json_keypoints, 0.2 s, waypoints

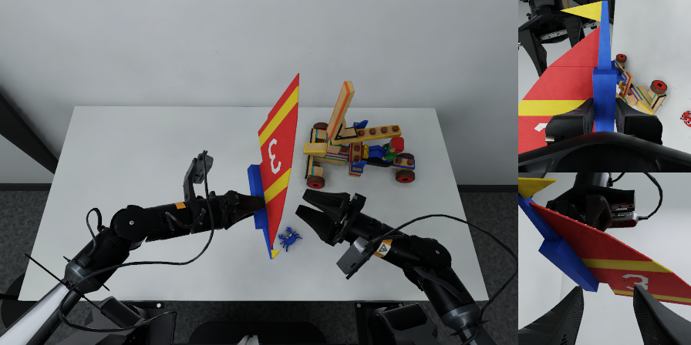R 192 -78 331, 45 89 2, 23 -14 96, 44. L 201 18 300, 31 -88 -37, -4 38 -92, 22. Camera -4 14 884, 42 -1 -91, 1 -100 1
{"right": {"points": [138.2, -185.1, 328.2, 184.2, -73.3, 300.0, 199.1, -82.3, 361.8]}, "left": {"points": [164.2, 122.7, 345.1, 199.9, 25.6, 280.7, 201.7, 9.5, 319.9]}}

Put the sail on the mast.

{"right": {"points": [139.1, -183.8, 331.6, 185.0, -71.7, 303.9, 200.3, -81.2, 365.5]}, "left": {"points": [149.4, 116.2, 366.9, 180.5, 9.8, 319.0, 183.5, 2.4, 345.4]}}
